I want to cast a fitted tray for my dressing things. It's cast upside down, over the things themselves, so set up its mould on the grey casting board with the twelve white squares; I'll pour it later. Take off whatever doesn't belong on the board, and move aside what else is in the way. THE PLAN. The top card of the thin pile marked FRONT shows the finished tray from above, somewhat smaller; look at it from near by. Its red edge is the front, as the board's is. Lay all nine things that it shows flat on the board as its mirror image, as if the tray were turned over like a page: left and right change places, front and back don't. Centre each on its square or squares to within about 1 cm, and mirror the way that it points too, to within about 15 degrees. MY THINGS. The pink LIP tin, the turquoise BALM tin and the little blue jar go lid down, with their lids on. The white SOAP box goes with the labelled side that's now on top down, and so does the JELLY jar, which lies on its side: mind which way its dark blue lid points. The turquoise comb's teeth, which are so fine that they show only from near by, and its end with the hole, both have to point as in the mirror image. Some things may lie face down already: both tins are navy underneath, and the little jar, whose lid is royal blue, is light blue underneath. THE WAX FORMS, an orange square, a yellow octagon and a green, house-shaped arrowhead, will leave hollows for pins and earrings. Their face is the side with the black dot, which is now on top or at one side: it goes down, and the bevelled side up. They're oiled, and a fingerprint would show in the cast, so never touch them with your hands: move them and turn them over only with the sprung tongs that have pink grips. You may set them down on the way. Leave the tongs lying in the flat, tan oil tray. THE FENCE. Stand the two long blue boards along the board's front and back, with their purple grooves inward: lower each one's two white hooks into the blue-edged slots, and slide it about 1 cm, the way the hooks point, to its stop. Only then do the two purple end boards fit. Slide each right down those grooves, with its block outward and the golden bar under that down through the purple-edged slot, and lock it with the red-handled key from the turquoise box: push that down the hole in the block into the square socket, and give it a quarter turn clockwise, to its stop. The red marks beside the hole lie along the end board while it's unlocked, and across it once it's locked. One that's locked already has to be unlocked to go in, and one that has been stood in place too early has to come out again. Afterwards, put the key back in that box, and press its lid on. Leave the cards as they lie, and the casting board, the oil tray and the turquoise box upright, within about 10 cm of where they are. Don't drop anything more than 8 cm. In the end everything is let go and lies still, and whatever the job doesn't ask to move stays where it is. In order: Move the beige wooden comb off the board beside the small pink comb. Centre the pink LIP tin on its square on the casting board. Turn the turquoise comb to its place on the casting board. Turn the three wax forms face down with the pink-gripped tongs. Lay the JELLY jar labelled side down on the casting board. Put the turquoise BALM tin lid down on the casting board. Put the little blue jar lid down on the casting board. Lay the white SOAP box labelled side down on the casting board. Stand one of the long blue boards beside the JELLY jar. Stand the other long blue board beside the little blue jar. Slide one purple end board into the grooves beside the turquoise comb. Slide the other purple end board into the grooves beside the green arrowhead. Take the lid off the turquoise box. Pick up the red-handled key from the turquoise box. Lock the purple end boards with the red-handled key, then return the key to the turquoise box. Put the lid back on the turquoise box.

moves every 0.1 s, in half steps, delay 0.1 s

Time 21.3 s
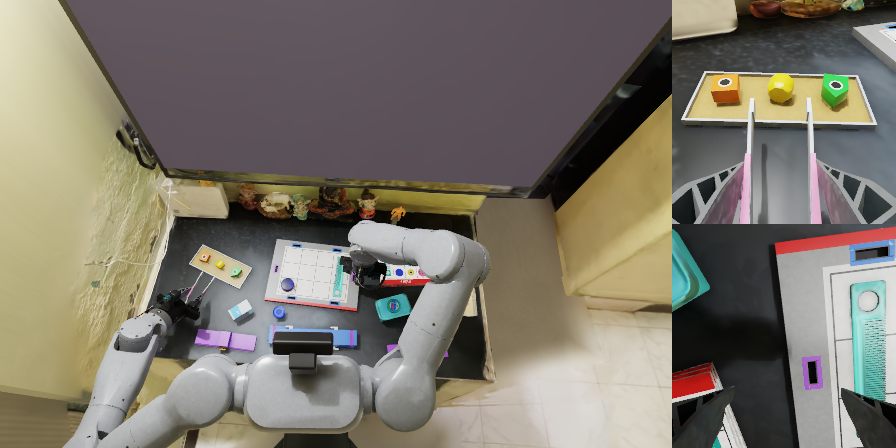C562 R530803363501600500404501527063e565681326 L396807355534560572591499458042e380735238

R631506454500532502500e614514426 L521500575495522505500e457486601
R629508452499534504500 L513500554495516505500e474484577
R629506452500532502500 L507500527498508502500
R629506454500532502500 L500496512
R622506457502530502500
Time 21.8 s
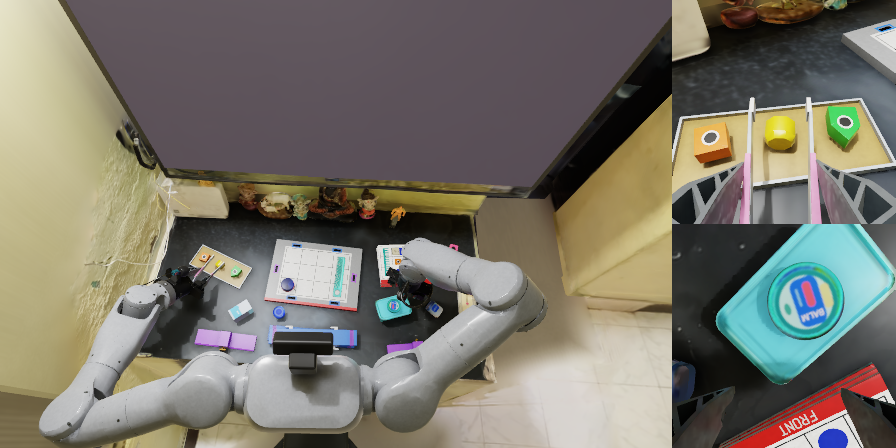C562 R564805351501600499414501551063e588683308 L400807369542564565584500446042e372732257

R618506462502530502500e562528407
R586502475502524502500e543524431
R556502485504516502500
R529500496502508500500
R510500501
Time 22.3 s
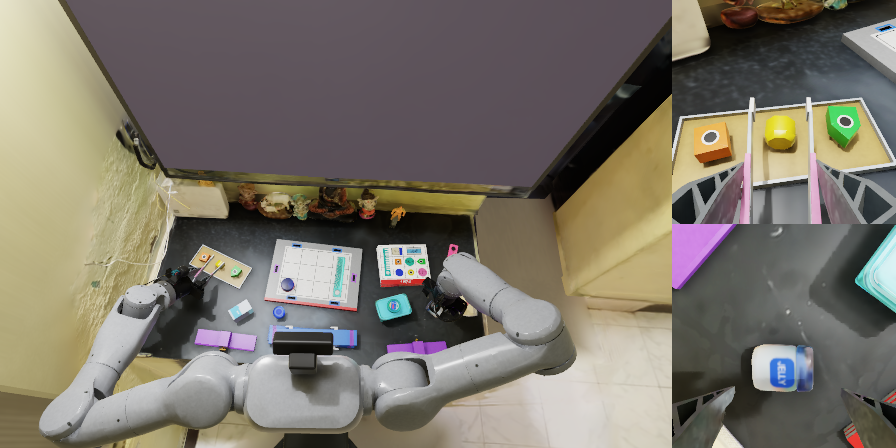C562 R587807343500600499425500566063e599686292 L400807369542564565584500446042e372732257

hold
hold
hold
L498520502498506502500
L496542501498510502500
L494544499498506502500
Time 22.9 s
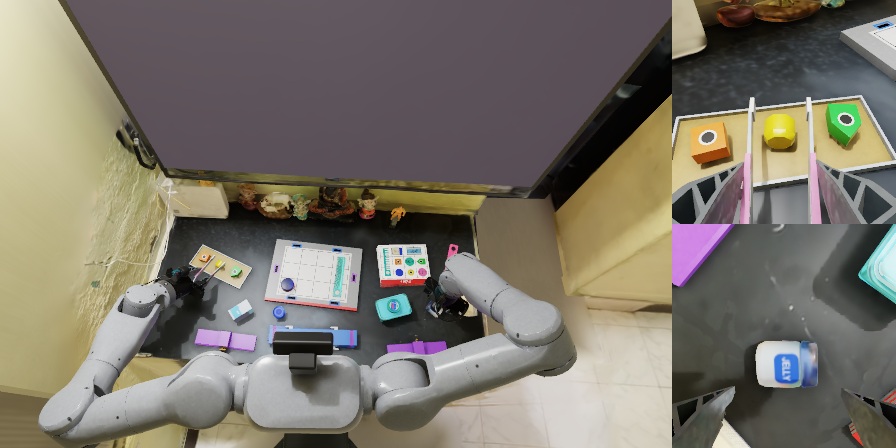C562 R587807343500600499426500567063e599687291 L400809369544564564582500443042e371731259

L496538498
L500518500498500502478
L500506498498500502478
L500500500500500500486
L500502500500500500487
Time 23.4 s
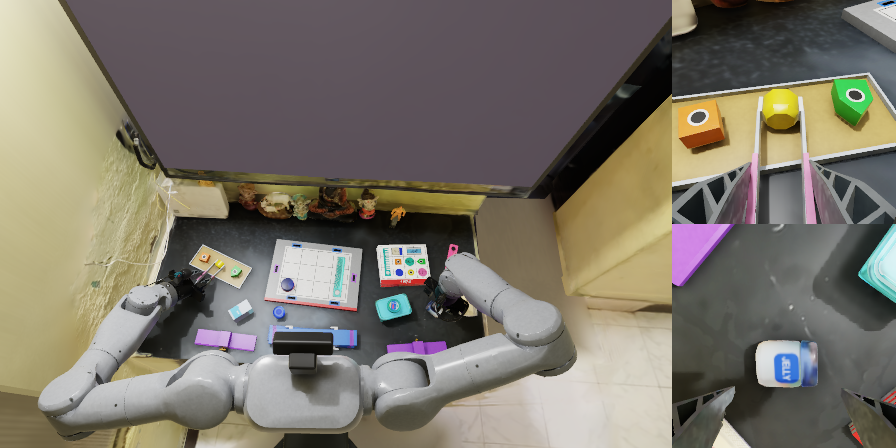C562 R587807343500600499426500567063e599687291 L400815369544565562582500442034e370728265

L500502498500500500487
hold
hold
hold
hold
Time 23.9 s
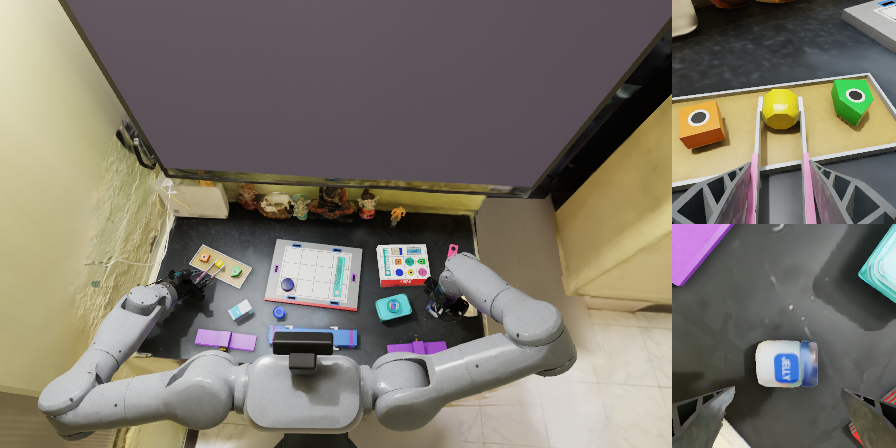C562 R587807343500600499426500567063e599687291 L400815369544565562582500442034e370728265

L500474500
L500446500
L529432514510520519490
L558438521517540538490
L584454525520554547490
L591472526521558553490
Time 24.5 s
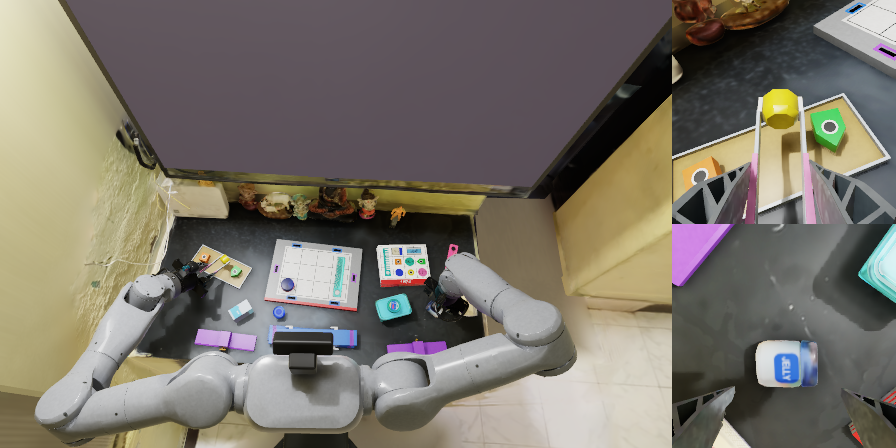C562 R587807343500600499426500567063e599687291 L407803371542569558567519428034e370727264

L596480518521562555490
L597480510521562555490
L596480502521562557490
L599480494521562557490
L600480490521562555490
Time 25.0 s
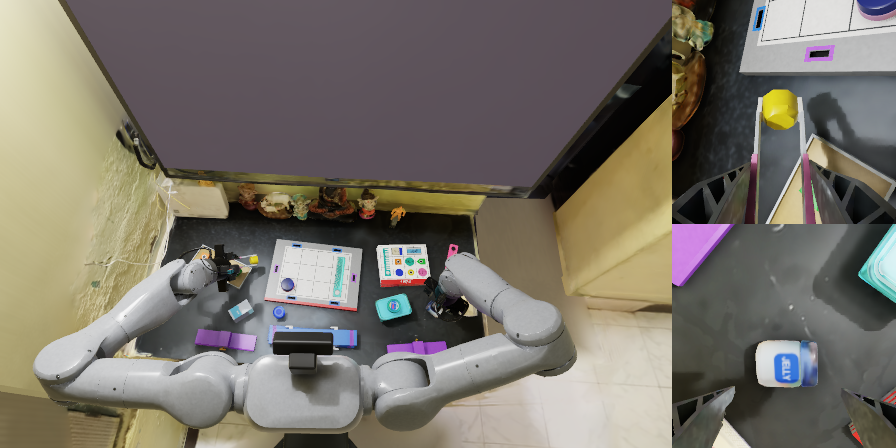C562 R587807343500600499426500567063e599687291 L429798375533579552502555416034e370714283

L599480486521564555490
L597482482521564557490
L595482482521562557490
L596482476521562557490e588434614
L596482472521564559490e609436609
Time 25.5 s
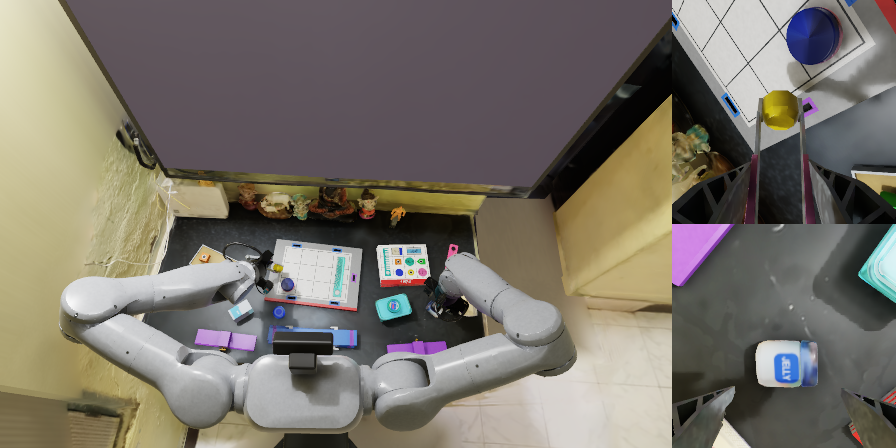C562 R587807343500600499426500567063e599687291 L452793372519582554433551446034e383697309

L600484458519564557490
L599482454521564557490
L593490451521562555490
L591500451521560553490
L556532469512538534490
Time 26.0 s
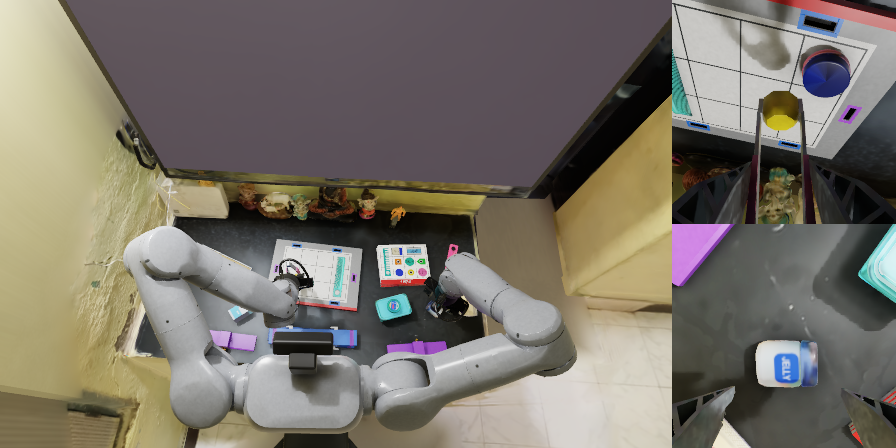C562 R587807343500600499426500567063e599687291 L475790362508578562401510500034e417683331

L526560487504516513490
L500556498
L499540496e510538519
L500518500e497522510
L498508500
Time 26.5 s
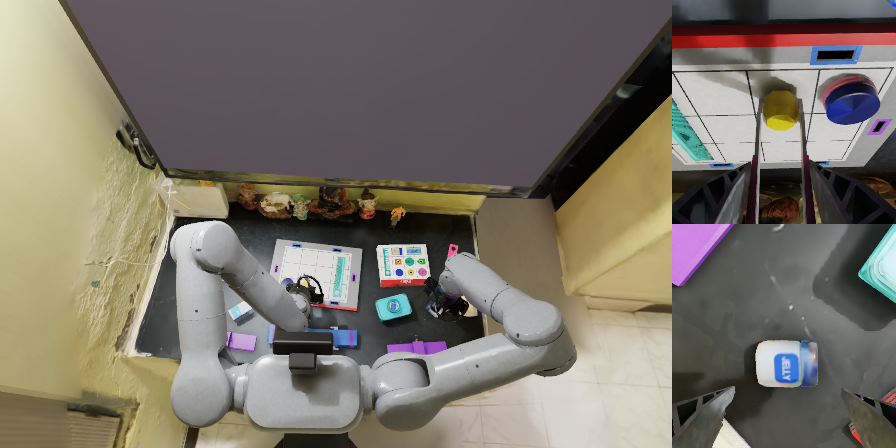C562 R587807343500600499426500567063e599687291 L481800359508576564401500513034e435688337

hold
hold
L500500502500498500514
L500500502500498500507
hold
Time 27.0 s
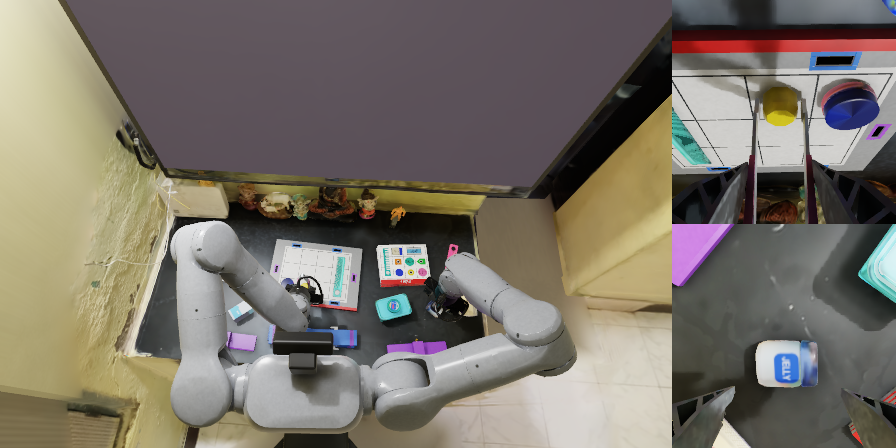C562 R587807343500600499426500567063e599687291 L480800359507576564401499512041e435689338

hold
hold
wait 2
L500474500
L500450502
L478434511493514509500
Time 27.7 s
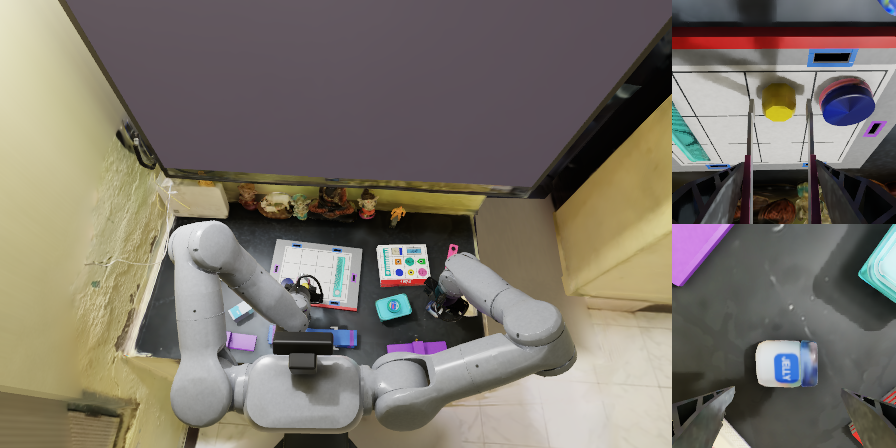C562 R587807343500600499426500567063e599687291 L480797359507577564401499511043e433686336

L453430518485526522500
L419448534479538536500
L400472540474550547500
L384490544471552553500
L383496548469552553500e479480471
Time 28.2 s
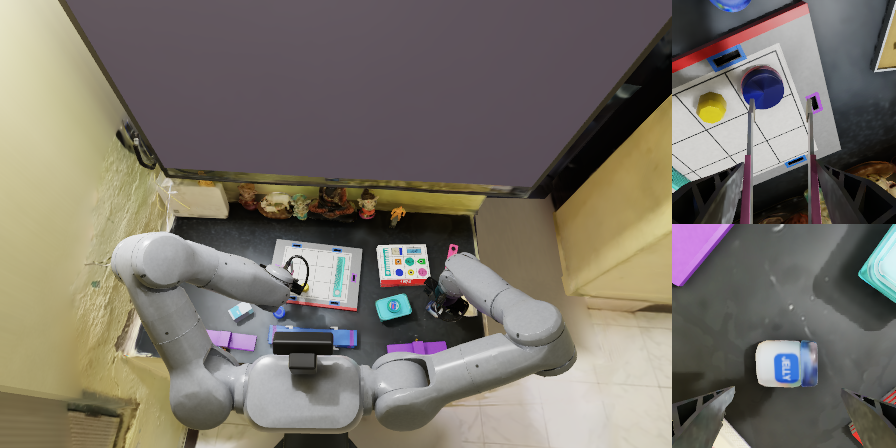C562 R587807343500600499426500567063e599687291 L464788363501590544416477549043e418670322

L386508544469550553500e490504499
L390518542469550551500
L389528536467552552500
L389530534467552552500
L391538533465552554500e589518546
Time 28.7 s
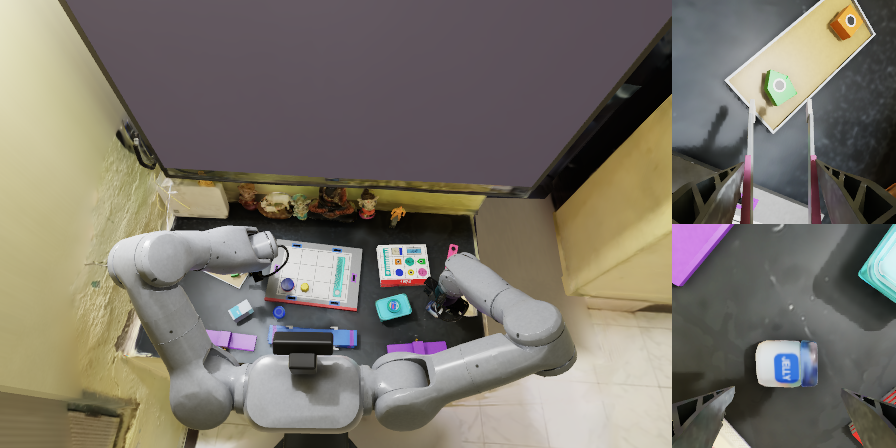C562 R587807343500600499426500567063e599687291 L435792373472593523468469589043e419671322

L389546532465554554500e613530551
L395548533469552553500
L402548528472546549500
L431538519477534535500
L452528510485522524500
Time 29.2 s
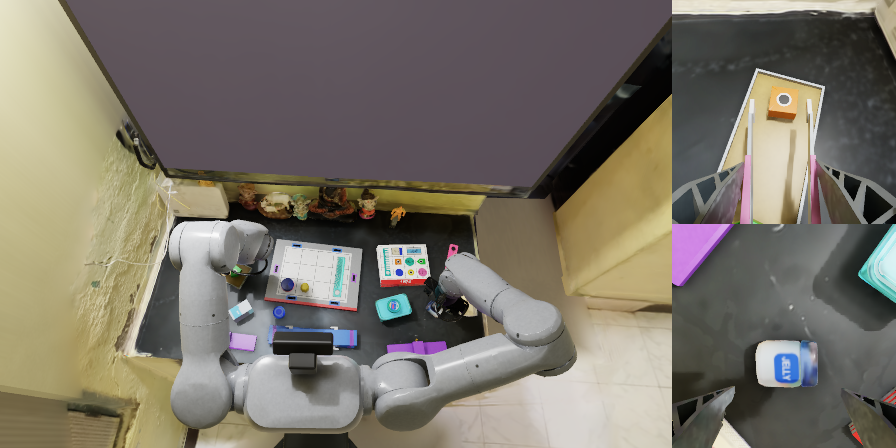C562 R587807343500600499426500567063e599687291 L410803381443580517521494598043e439680334

L477512507495512511500
L492504499
hold
hold
hold
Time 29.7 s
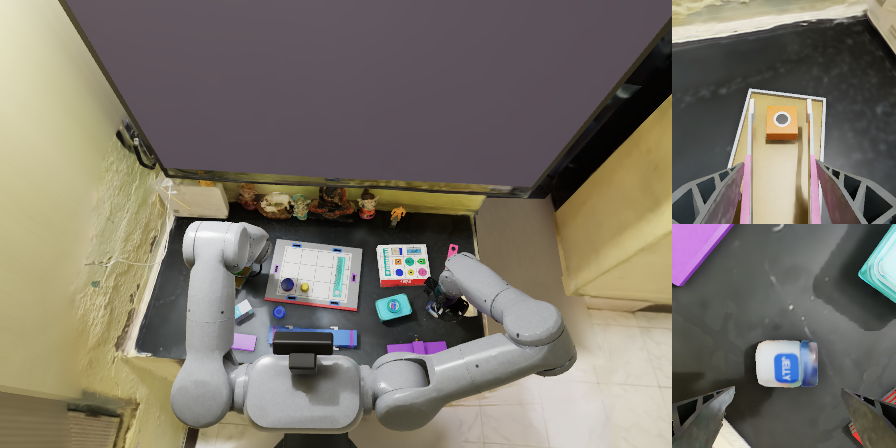C562 R587807343500600499426500567063e599687291 L406806382438577519529500596043e443686336

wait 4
L498520504
L497540506500502502500
L498544500
L500536498
L500518500500500500477
L500508498500500500477
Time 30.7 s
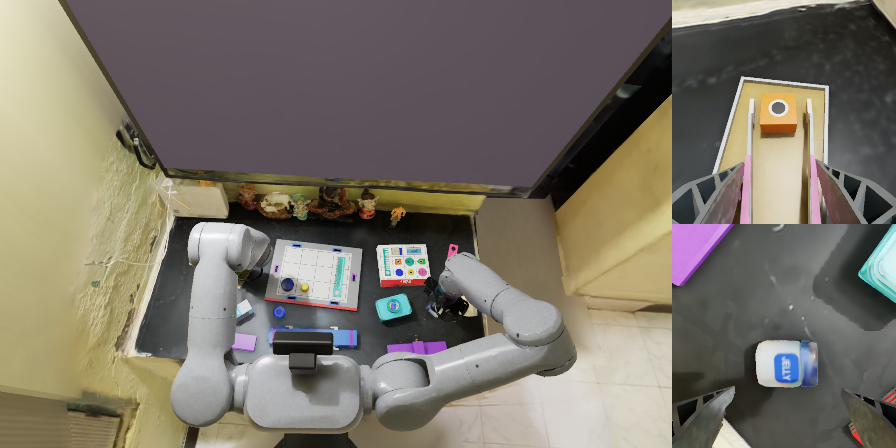C562 R587807343500600499426500567063e599687291 L406813383438576519530500595038e443691339

L500502500500500500486
L500502498500498500487
L500502498500498500487
hold
hold
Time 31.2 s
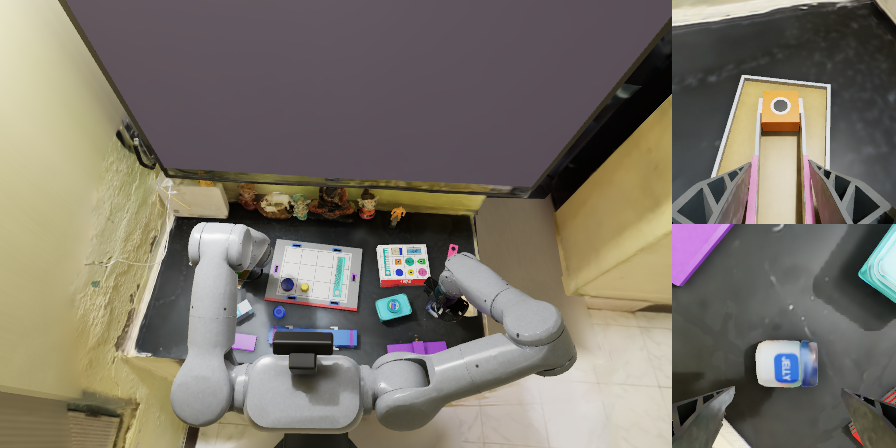C562 R587807343500600499426500567063e599687291 L405814383437576519529500596034e443691339

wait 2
L502472500
L502444498
L498434469510484497490
L496442433519468494490
L494464401524454487490
L496478389529448481490
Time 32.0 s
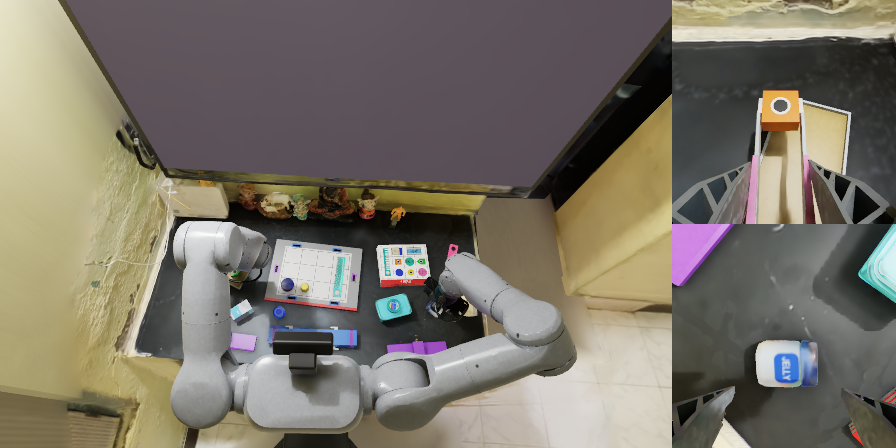C562 R587807343500600499426500567063e599687291 L405802373437576516512490599034e438680333

L497486393528446469490e419450451
L500486407531444460490e426442434
L490478436531452460490
L494484449528460455490
L495484459529466449490
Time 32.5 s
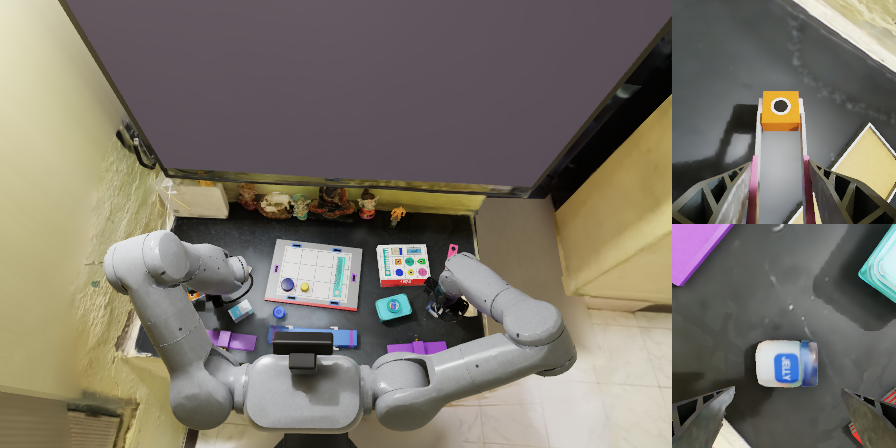C562 R587807343500600499426500567063e599687291 L404798351457590512461469587034e415668317

L495486461531470443490
L496486467529476445490
L497488475524482451490
L495486489527488449490
L494486497529490445490
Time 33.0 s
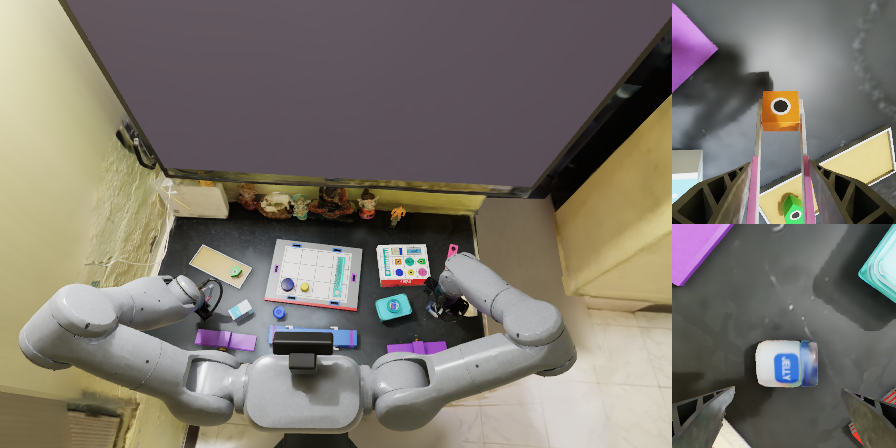C562 R587807343500600499426500567063e599687291 L405795344500595531432477569034e393665289

L489486509527492445490
L488488517527498447490
L487500523526500451490
L489510523526500453490
L492540513516500470490
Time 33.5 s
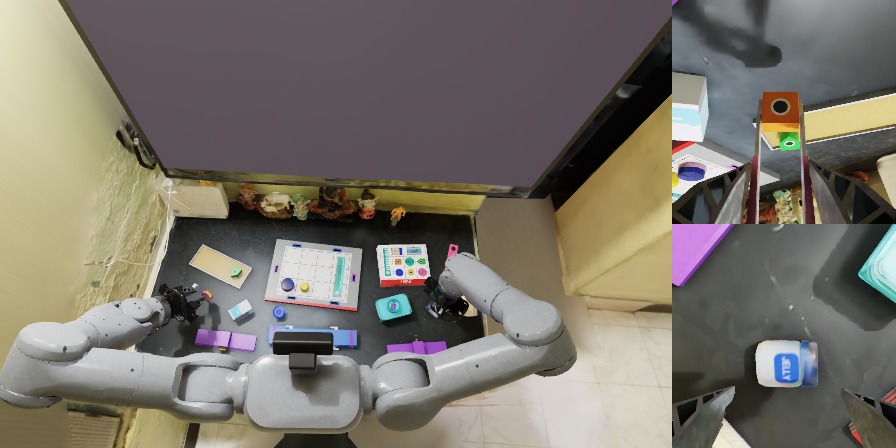C562 R587807343500600499426500567063e599687291 L405792348543573553424497565034e382675277

L493568505505498489490
L502556502e476554517
L504536501e486532514
L502516498
L502506498
